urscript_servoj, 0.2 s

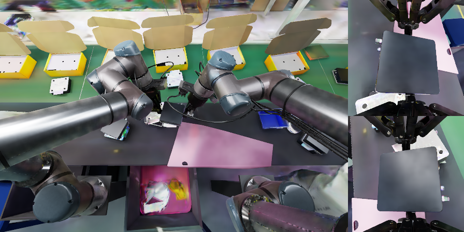R joints 106 -88 121 -118 -69 122, 341 -48 126, -18 32 -93, 94 -23 -26, 0. L joints 46 -82 116 -122 -115 -122, 359 75 126, -32 -28 -91, -94 21 26, 0. Camera 72 5 750, 39 0 -92, 0 -100 0
servoj([1.8524, -1.5389, 2.1072, -2.0510, -1.2006, 2.1235]) # right
rq_move(254) # right
servoj([0.8115, -1.4333, 2.0255, -2.1266, -2.0142, -2.1334]) # left
rq_move(254) # left

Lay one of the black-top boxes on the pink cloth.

servoj([1.8157, -1.5772, 2.1483, -2.0419, -1.2005, 2.0835]) # right
rq_move(255) # right
servoj([0.7632, -1.4137, 2.0266, -2.1754, -2.0281, -2.1826]) # left
rq_move(255) # left
